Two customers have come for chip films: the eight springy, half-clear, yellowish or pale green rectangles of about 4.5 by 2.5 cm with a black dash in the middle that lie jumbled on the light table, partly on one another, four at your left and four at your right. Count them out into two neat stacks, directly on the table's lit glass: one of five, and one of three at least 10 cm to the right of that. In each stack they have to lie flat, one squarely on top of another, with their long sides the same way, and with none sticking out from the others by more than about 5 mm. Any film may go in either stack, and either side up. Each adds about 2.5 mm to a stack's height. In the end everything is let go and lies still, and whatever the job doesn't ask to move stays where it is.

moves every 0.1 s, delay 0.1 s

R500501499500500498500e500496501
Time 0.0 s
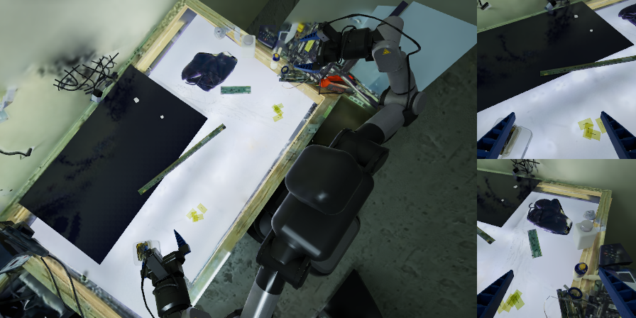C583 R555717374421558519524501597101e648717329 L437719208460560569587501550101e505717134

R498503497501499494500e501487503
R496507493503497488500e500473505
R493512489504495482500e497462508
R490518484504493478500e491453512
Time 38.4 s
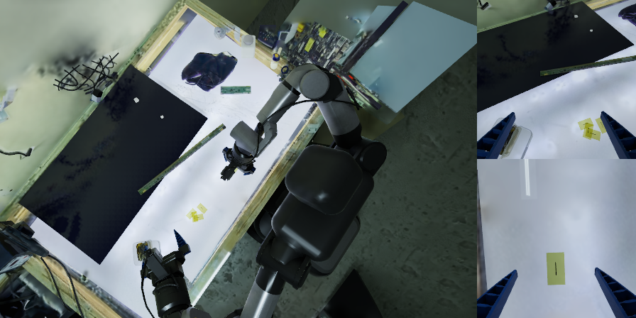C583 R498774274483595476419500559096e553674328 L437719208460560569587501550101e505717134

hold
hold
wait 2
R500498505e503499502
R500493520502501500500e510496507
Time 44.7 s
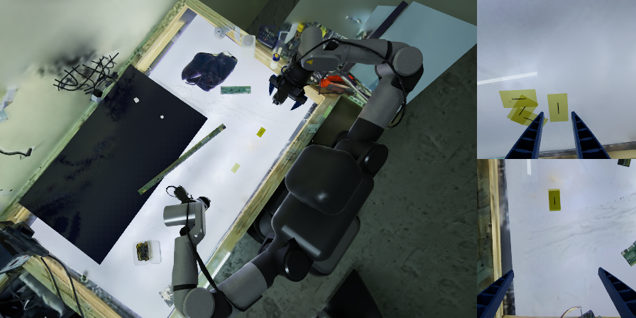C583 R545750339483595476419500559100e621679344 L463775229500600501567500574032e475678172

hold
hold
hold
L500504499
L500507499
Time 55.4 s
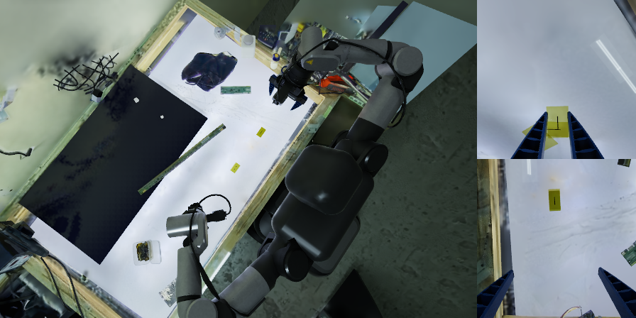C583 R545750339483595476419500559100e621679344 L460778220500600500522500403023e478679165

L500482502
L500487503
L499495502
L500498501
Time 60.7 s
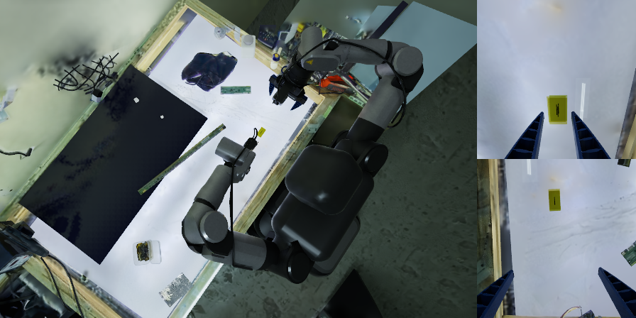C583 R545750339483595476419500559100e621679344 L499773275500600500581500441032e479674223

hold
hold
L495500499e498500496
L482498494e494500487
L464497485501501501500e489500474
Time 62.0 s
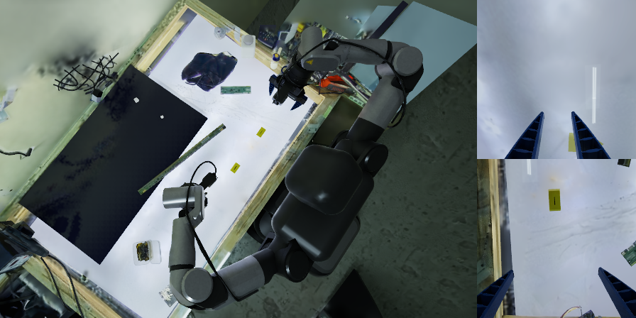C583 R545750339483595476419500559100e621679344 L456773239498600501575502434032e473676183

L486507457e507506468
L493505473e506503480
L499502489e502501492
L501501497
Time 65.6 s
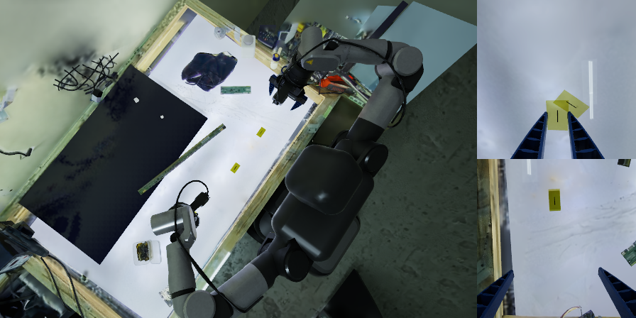C583 R545750339483595476419500559100e621679344 L451773223500600500574500433023e475678171

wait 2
L502499505e499499504
L506498519501499500500e496497514
L514496538e494493528
L522495552502499501500e493490540
L532495561502499501500e496488548
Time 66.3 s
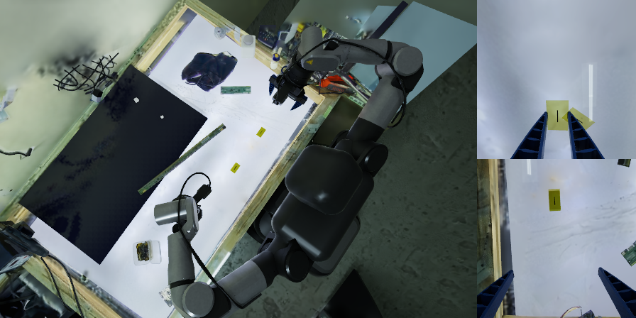C583 R545750339483595476419500559100e621679344 L455772234500600501576501435023e474676179

L543496563501499500500e499488555
L552498561501499500500e505487559
L557501554500499500500e511488559
L559504544499499500500e516490556
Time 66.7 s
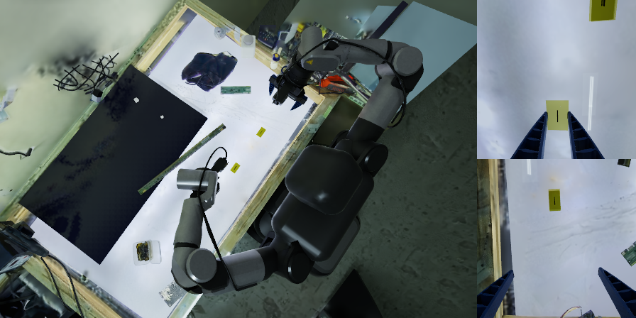C583 R545750339483595476419500559100e621679344 L476771262500600503579502439023e475671203

L557507534498498500500e519492551
L550508523498499500500e519494542
L539507514498499500500e516496531
L524505506e511498518
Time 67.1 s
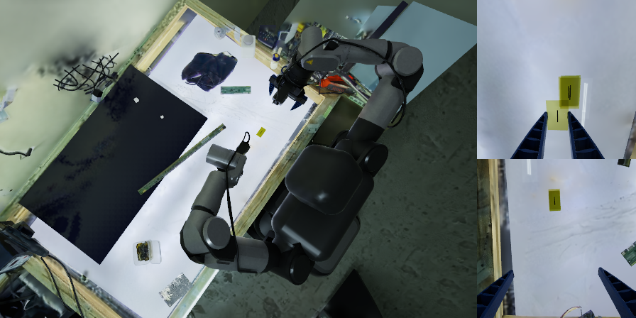C583 R545750339483595476419500559100e621679344 L494773272500600501581501442023e481668219

L509502502e504499507
L502501500
hold
hold
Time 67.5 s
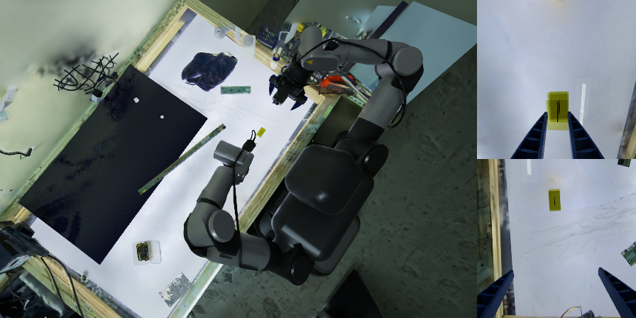C583 R545750339483595476419500559100e621679344 L498774273500600500581501442023e483668223

hold
L501505499
L501508499500501499500
L501509498
L500507497
L500504498499500500514e494509500
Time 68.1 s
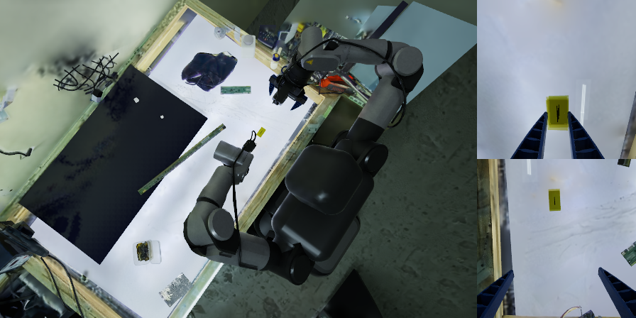C583 R545750339483595476419500559100e621679344 L498776274500600501581500441023e482669224

L500503498499500500509e494508499
hold
hold
hold
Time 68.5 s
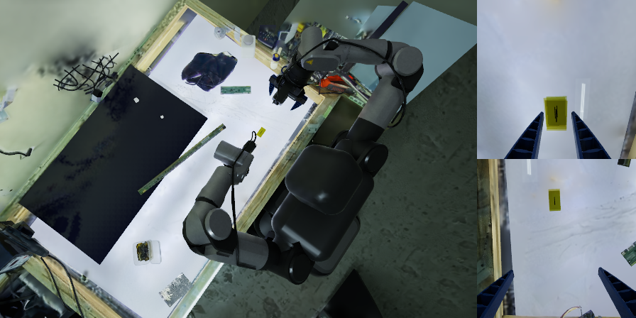C583 R545750339483595476419500559100e621679344 L498777273500600500581500441033e481671224

hold
L500497500
L500493500
L500489500
L500486501
L500491501e497502496
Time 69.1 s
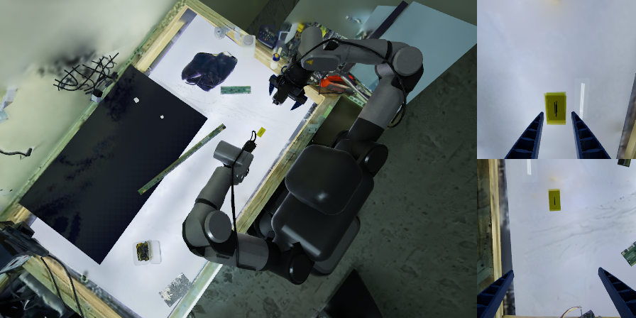C583 R545750339483595476419500559100e621679344 L498774273501600500581499441033e481670223

L500497501e496504498
hold
hold
hold
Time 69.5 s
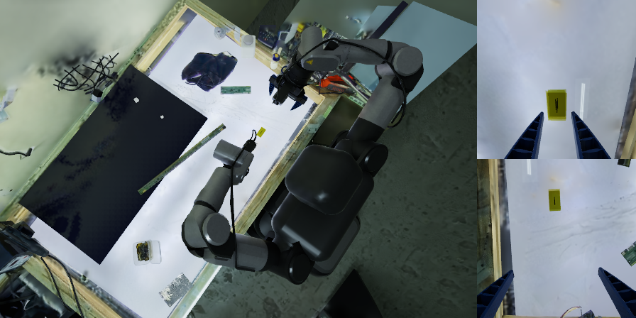C583 R545750339483595476419500559100e621679344 L498773273501600500581500441033e480670220

L493499497500498501500e499499496
L476498490500493502500e496496486
L455496478500487504500e493494472
L440495465500481505500e491493459
L433496451500476504500e491494449
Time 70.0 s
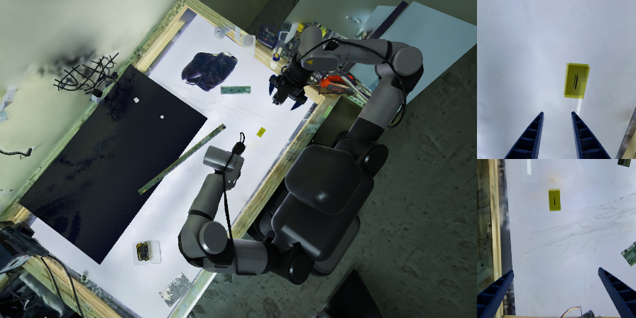C583 R545750339483595476419500559100e621679344 L482771265496600500590504456033e478669210

L435498439500473502500e493496442
L444501431501472501500e497500438
L458506430501473499500e501504439
L473510433501476497500e503508445
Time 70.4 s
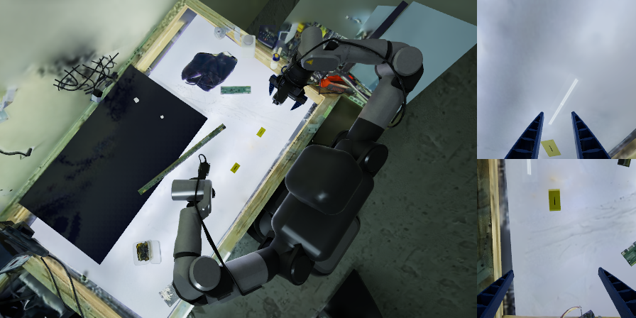C583 R545750339483595476419500559100e621679344 L459772238495600499600505494033e477669188

L484512443501480496500e505510453
L493511457501484496500e506509465
L499507474501491497500e504506479
L501503490501497499500e502502491
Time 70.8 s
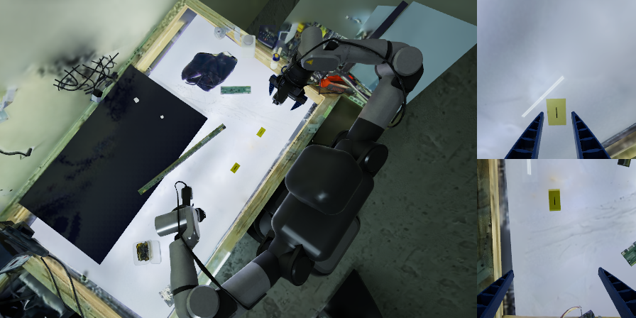C583 R545750339483595476419500559100e621679344 L455775221500600500599500516033e478671173

hold
hold
hold
hold
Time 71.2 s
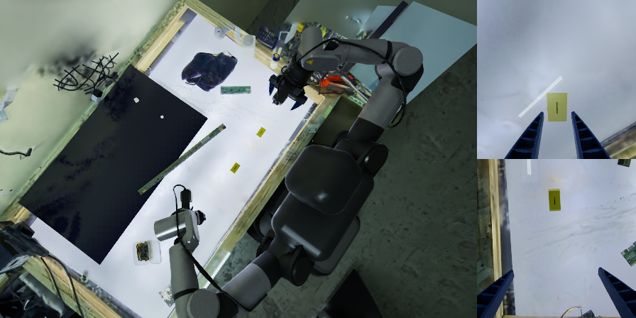C583 R545750339483595476419500559100e621679344 L455776220500600500599500517033e479672172

L499503501
L499507501
L499508500
L499508499
L499506499
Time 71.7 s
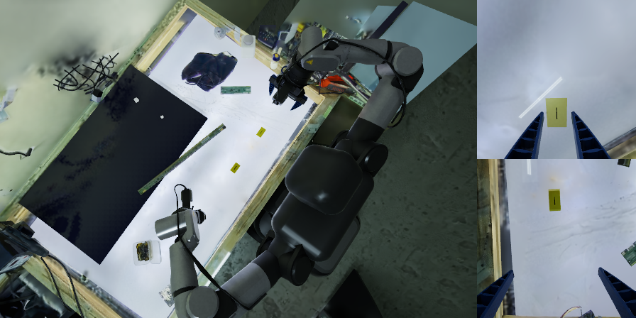C583 R545750339483595476419500559100e621679344 L455778220500600501599500517033e478672173

L500505498
L500503499499500500485
L500501499499500500485
L500501499500500500491
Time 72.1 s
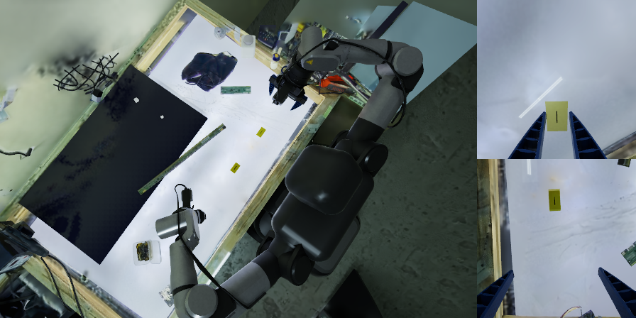C583 R545750339483595476419500559100e621679344 L455779220500600500599500517024e478672173

L499501499500499500494
L499501499500499500494
L500501499500500500494
L500497499500500500504
L500494499
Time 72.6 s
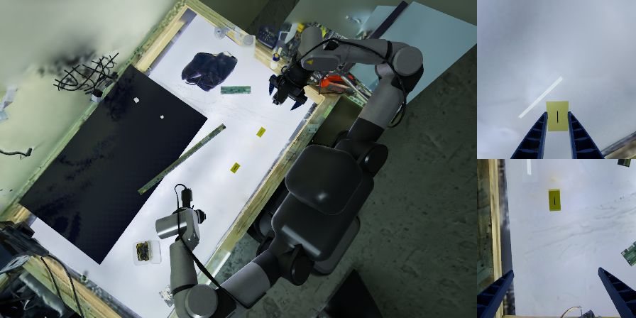C583 R545750339483595476419500559100e621679344 L455779220500600500598500517024e478672173

L500487500
L500482501
L500488503
L499495503
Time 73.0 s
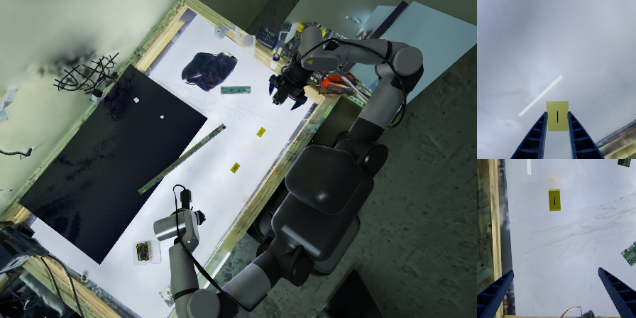C583 R545750339483595476419500559100e621679344 L455774220500600500599500517024e479671171

L500498501
L500498501
L500499502
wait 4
L500498505500502500500e499498505
L501495517499506502500e497495516
L503491534498512504500e495492530
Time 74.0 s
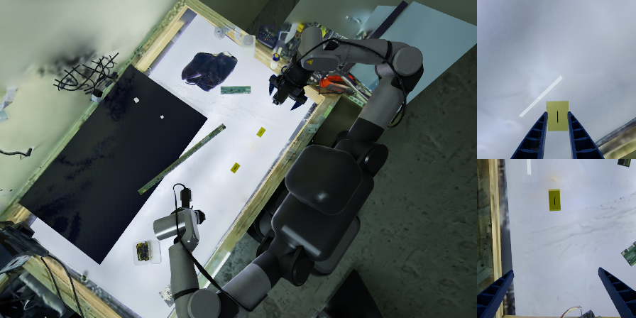C583 R545750339483595476419500559101e621679344 L455774222500600500599500515024e479671174

L511491550498518504500e494491543
L523493561498523503500e495493552
L537497567498526502500e497496558
L552502568499527500500e501500561
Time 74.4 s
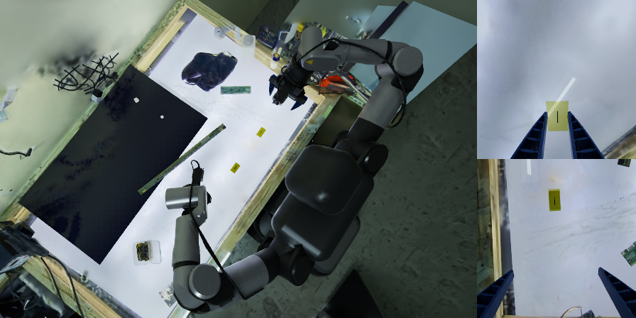C583 R545750339483595476419500559101e621679344 L463770247493600498598506482024e477668194

L563506563500527498500e504504560
L569509554500525496500e507508555
L567509542500521495500e508511548
L555508528500516495500e508510536
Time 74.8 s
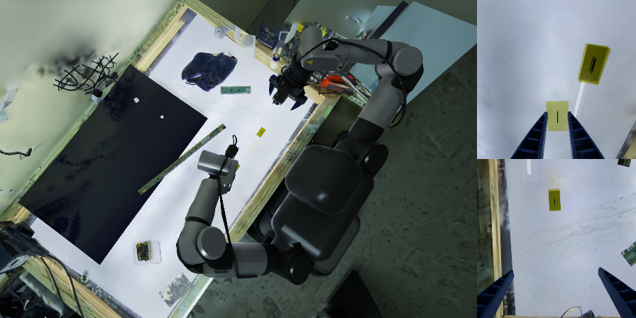C583 R545750339483595476419500559101e621679344 L486772268496600500588503452024e478669214

L535505515499510497500e505507521
L514503505499504499500e502504509
L502501501
hold
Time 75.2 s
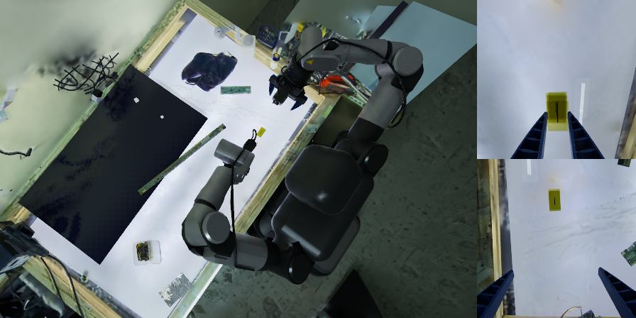C583 R545750339483595476419500559101e621679344 L499773274500600500581500442024e480671222

hold
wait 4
L500504499
L500508499
L501509499
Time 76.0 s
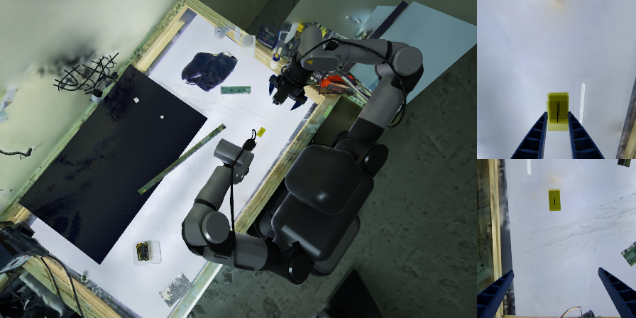C583 R545750339483595476419500559101e621679344 L498775274500600500581500442024e480672223

L501507498
L501503499500500500514e495507498
L501502499500500500509e495506498
L502501499
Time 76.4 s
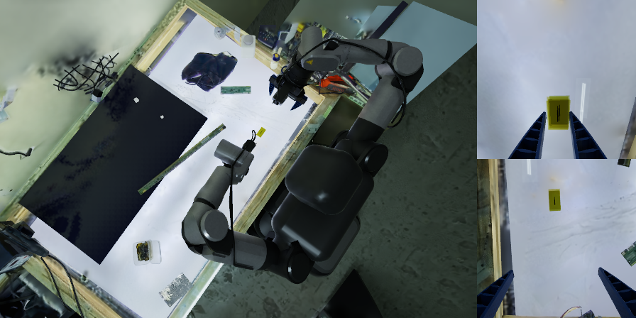C583 R545750339483595476419500559101e621679344 L498776274500600500581500442033e479674223

hold
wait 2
L500496500
L500493500
L500489500500500500540
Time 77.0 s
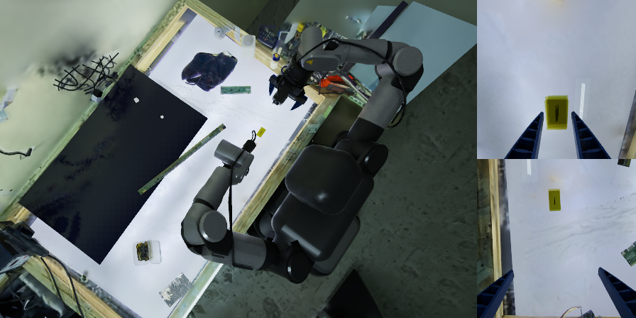C583 R545750339483595476419500559101e621679344 L498776273500600500581500442033e479674222

L500486501500500500540
L500491501501500500540
L500496502501500500536e498502497
L500499500500500500524
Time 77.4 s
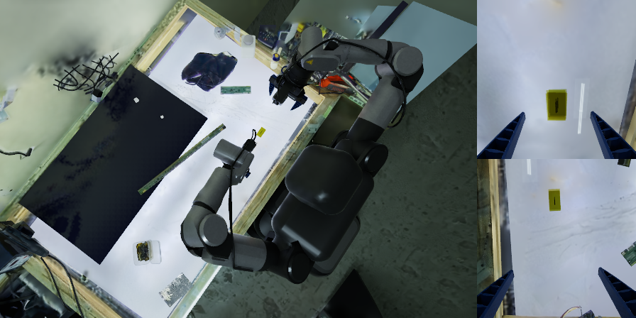C583 R545750339483595476419500559101e621679344 L498772273500600500581500442091e479673221

L500500500500500500510
hold
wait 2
L496497498e499499496
L487491492e497494486
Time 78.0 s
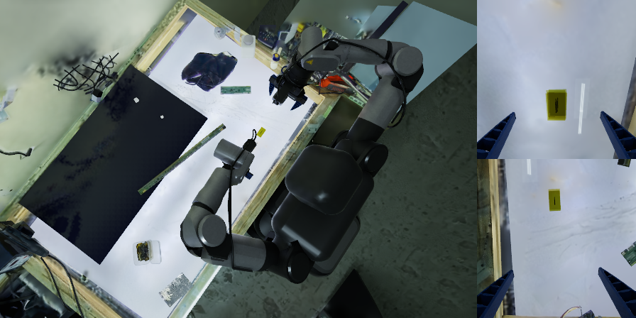C583 R545750339483595476419500559101e621679344 L498772273500600500581500442101e478673220

L477484484501499499500e496489472
L470478477503499498500e496486459
L468474472504498497500e497486448
L472472468506498495500e500489443
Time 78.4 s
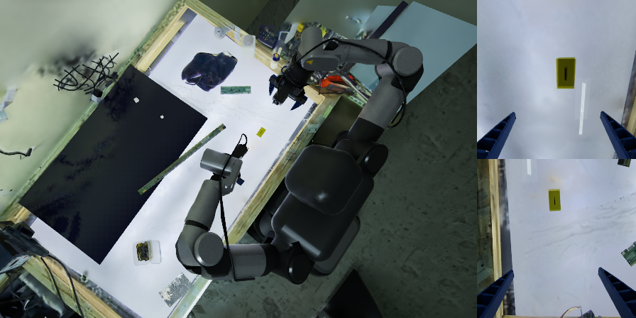C583 R545750339483595476419500559101e621679344 L487763265503600504582500442101e477669204

L477473467507499494500e503493439
L484475469509499494500e506498441
L491479473510500493500e508503445
L496483478510501493500e508506453
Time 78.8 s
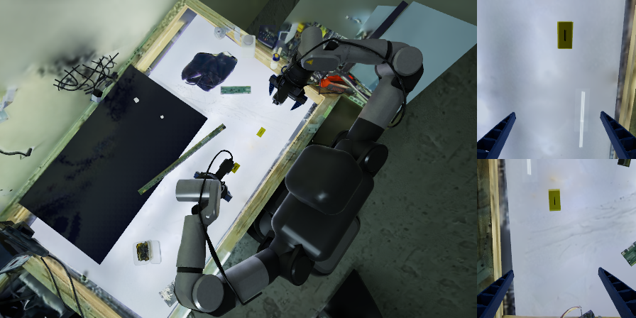C583 R545750339483595476419500559101e621679344 L480753252512598517581500442101e479667182

L499488484508500495500e507507465
L501493491504500497500e505505480
L502497496e502502493
hold
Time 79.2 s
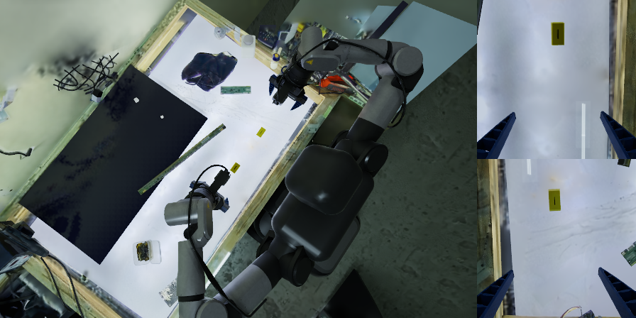C583 R545750339483595476419500559101e621679344 L480750248517596524581500442101e481669171

hold
hold
hold
hold
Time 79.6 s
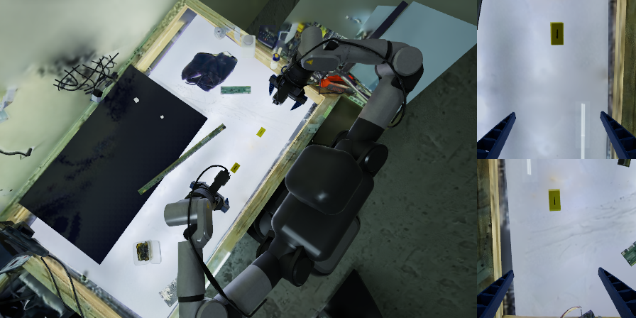C583 R545750339483595476419500559101e621679344 L480750248517596524581500442101e481669171

hold
hold
hold
hold
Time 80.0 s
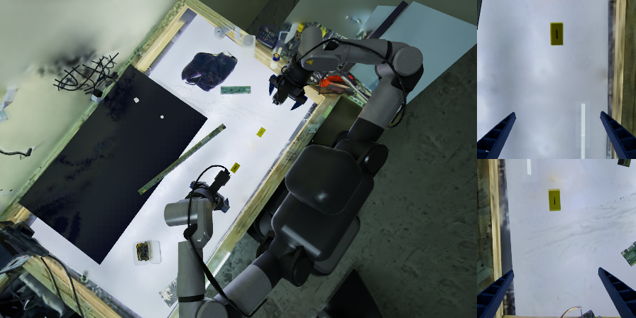C583 R545750339483595476419500559101e621679344 L480750248517596524581500442101e481669171

hold
hold
hold
hold
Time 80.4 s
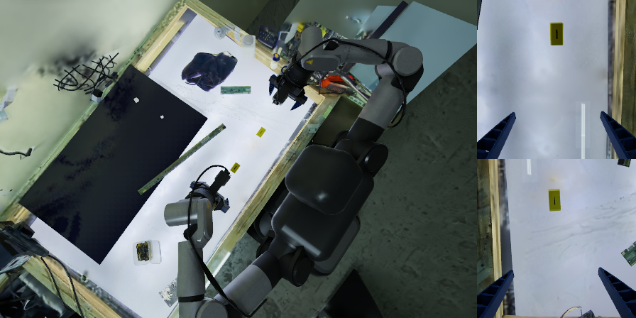C583 R545750339483595476419500559101e621679344 L480750248517596524581500442101e481669171

done
